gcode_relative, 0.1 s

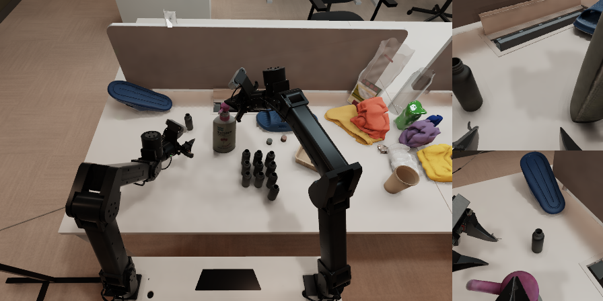R 511 3 276, 36 82 -43, 91 -40 0, 0. L 496 156 102, 78 -53 -35, -56 -83 1, 54. Camera -85 21 863, 57 -2 -82, 0 -100 2

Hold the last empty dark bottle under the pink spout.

T2 G91 G1 X12.5 Y7.5 Z1.1 A0.1 B0.0 C0.7 S53.7
